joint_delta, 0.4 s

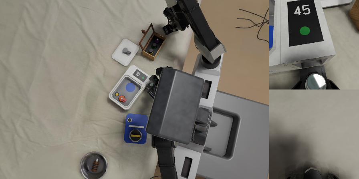R joints -37 125 -11 -60 7 12, 200 -501 17, 23 -23 -94, -70 -72 1, 39. L joints -72 148 -106 22 32 -33, 200 -148 63, 34 -19 -92, -50 -87 0, 24. Camera 235 71 1062, 5 -17 -98, -96 -28 0

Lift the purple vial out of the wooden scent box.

R525253463755489518492 L500500500500500500487
